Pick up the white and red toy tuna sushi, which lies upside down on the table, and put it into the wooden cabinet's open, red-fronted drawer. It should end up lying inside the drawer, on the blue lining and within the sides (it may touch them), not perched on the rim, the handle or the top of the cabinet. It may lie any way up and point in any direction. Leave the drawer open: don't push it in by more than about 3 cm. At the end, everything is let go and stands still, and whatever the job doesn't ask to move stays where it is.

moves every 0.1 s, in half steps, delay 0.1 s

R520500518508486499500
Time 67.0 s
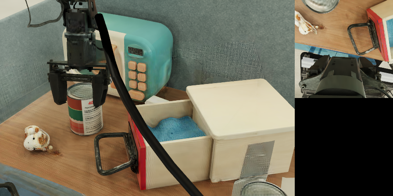C532 R476575365495595470402501521051

R539504536514474497500
R550506545518470498500
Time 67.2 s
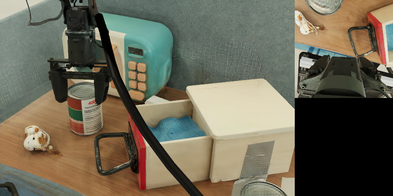C532 R478574368497597474401501512051

R552510543518470500500
R555510541518470500500
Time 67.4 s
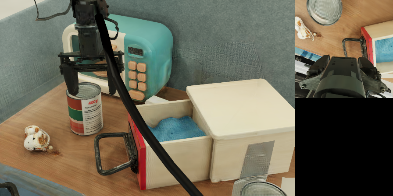C532 R482574373501598482400501499051

R553510541516470499500
R553510541516472503500
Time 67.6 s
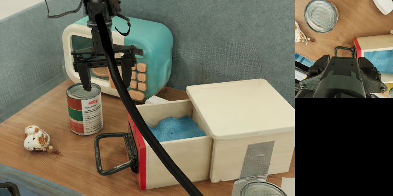C532 R487573377503599490401502486051

R553514541518472506500
R553516541517472508500
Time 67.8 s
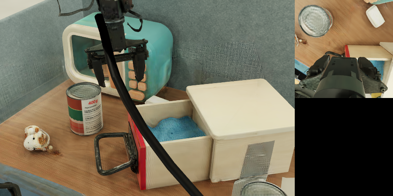C532 R492573382505600497404504473051

R551518541515472509500
R548522543515474511500
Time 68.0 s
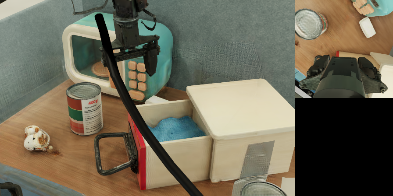C532 R497574386503600504408504461051

R549526541515474513500
R547534538515472515500
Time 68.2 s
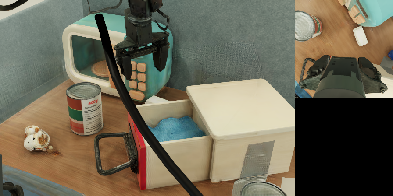C532 R501574391499599510413504450051

R547540536515472515500
R541548532511474515500
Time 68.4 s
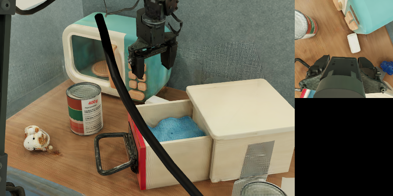C532 R505576395493599516420504440051

R534550523509480515500
R523546516505486512500
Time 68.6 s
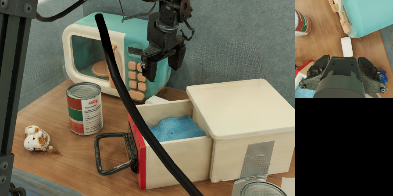C532 R509579399488597520427505432051

R513540507503490510500
R506538501501492510500
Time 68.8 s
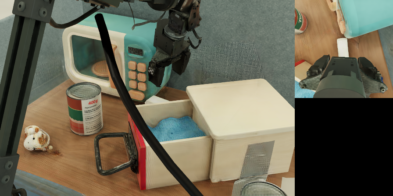C532 R511583401485597521431505427051

R504534498499496508500
R504530500499498508500
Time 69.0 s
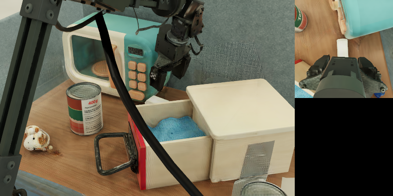C532 R511585401482596521434504425051

R504526502501498508500
R504528500501498506500
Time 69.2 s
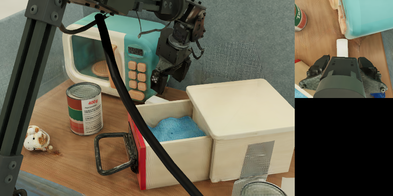C532 R511587401480596521436504423051

R504526498499498506500
R504526498499498506500
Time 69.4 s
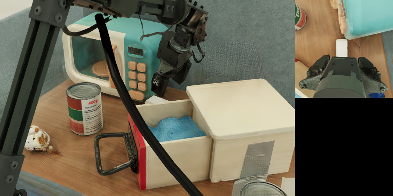C532 R512588402479595522438504422051

R502522498499500506500
R502516496
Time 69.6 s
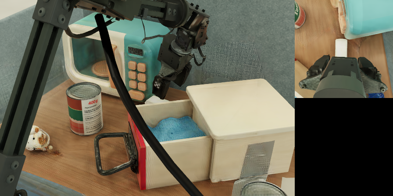C532 R512590402478595522439504421051

R500510498
R502510498
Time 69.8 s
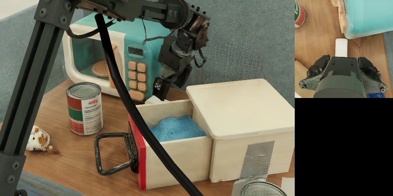C532 R512590402477595522439504421051

R500510498
R500510496
R500508498
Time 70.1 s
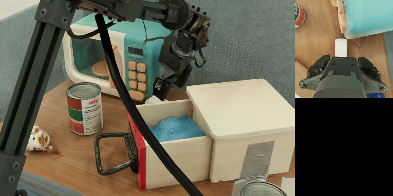C532 R512590402477595522439503421051

R500506498
hold
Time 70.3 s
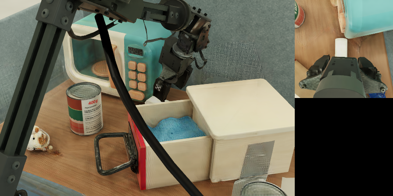C532 R512591402477595522439503421051

hold
hold
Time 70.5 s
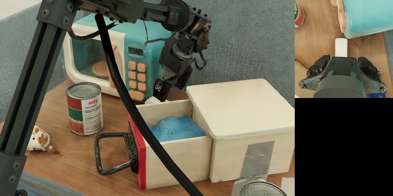C532 R512591402476595522439503421051

R496518504
R491532505
R489538505
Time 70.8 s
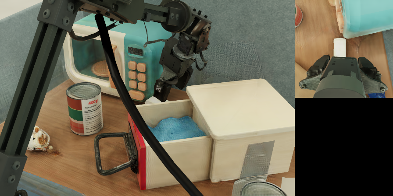C532 R513592403477595523438504422051

R488534503
R490526503
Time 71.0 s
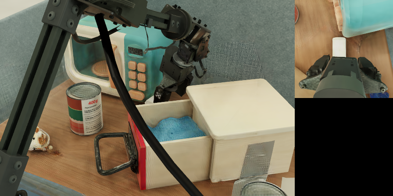C532 R513596403477595523437503423051

R490520503
R489518505
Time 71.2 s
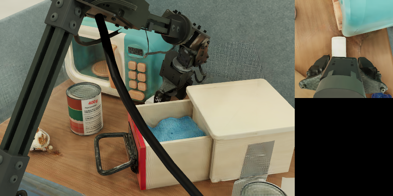C532 R513598403477595523436503423051

R490518503
R490518503
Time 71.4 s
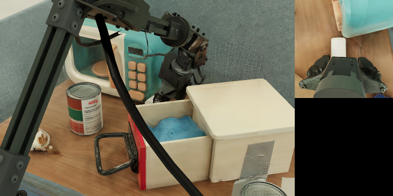C532 R512600403477595523436503423051

R490516503
R490512503
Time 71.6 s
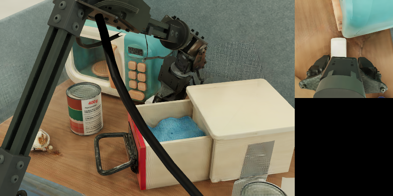C532 R512601403477595523436503423051

R492506501500498500460
R494504501500498500460
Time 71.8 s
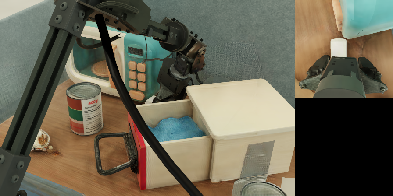C532 R512602404477595523436503423044

R494502501500498500463
R494500501500498500475
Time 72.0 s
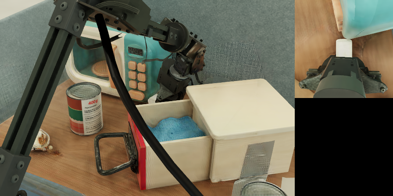C532 R512602404477595523436503423027

R494502501500498500475
R496502502500498500475
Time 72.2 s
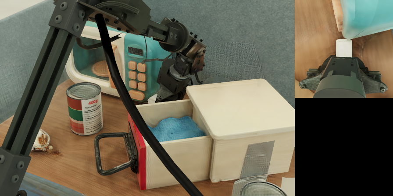C532 R512602404477595523436503423027

hold
hold
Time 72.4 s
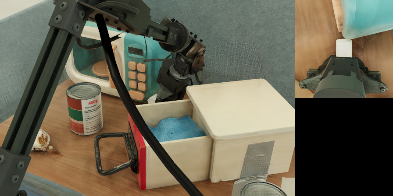C532 R511602404477595523437503423027

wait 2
R507452493
R515406485
R519380472496492498490
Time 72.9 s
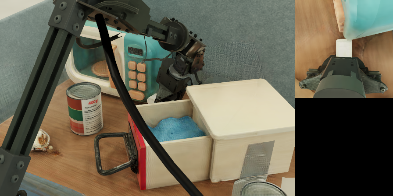C532 R511600403475594521438501422027

R527368464499486490490
R522386438495478486490
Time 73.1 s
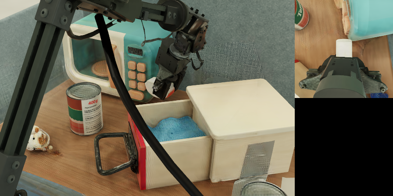C532 R510588401475595519442501419027

R522406414492474481490
R514438407493478483490
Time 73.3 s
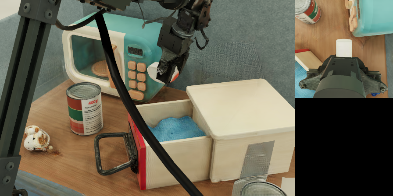C532 R512578395478596515450503414027

R508466412495482488490
R504482416493484489490
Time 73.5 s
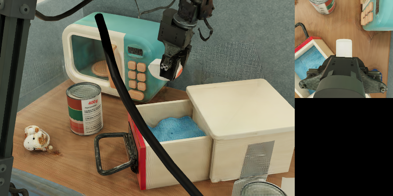C532 R512574387482598512458503409027

R505486442495492491490
R505506448497490490490
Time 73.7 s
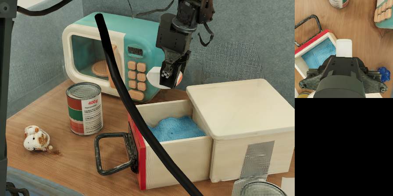C532 R512573380484598508463502407027

R503530442497482488490
R506538438495484488490
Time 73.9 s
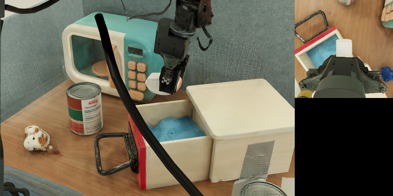C532 R511575375486599506469502405027

R508520457497492490490
R508522479499498494490
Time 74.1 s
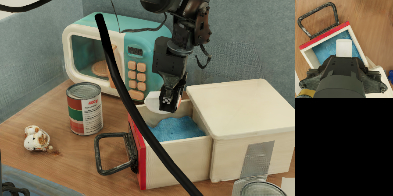C532 R511579370489599504474501403027

R509530489500498496490
R507534489
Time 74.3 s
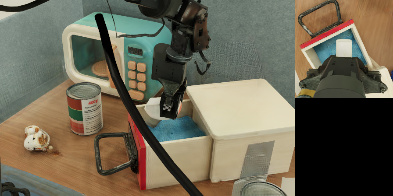C532 R512581369491599505476503403027

R507530491498500498490
R507524493
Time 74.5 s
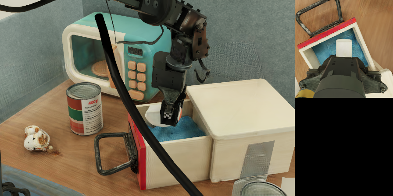C532 R512584369492600505476503403027

R507518493
R507516493498500498490
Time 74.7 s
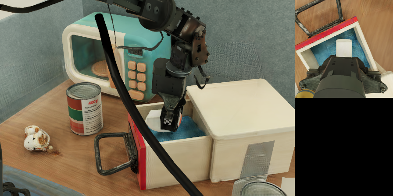C532 R512586369492600505477503403027

R507516493
R507514493
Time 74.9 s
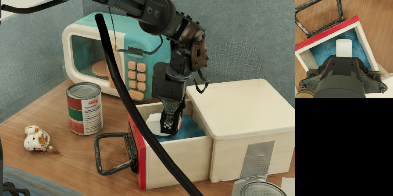C532 R512588369492600505477503403027

R507514493
R505512492
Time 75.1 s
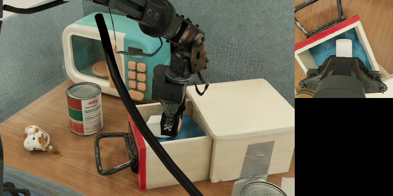C532 R512589369493600505477504403027

R507508493
R505506492
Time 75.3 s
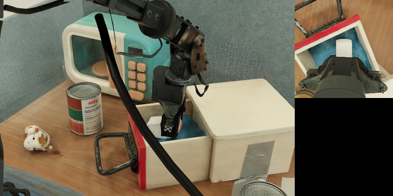C532 R512589369493600506477504403027

R505506492
R507506495
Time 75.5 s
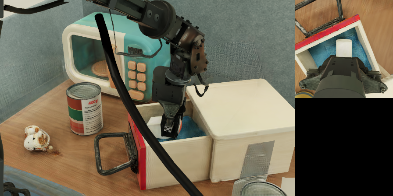C532 R512589369493600506477504403027

R505506492
R505506492
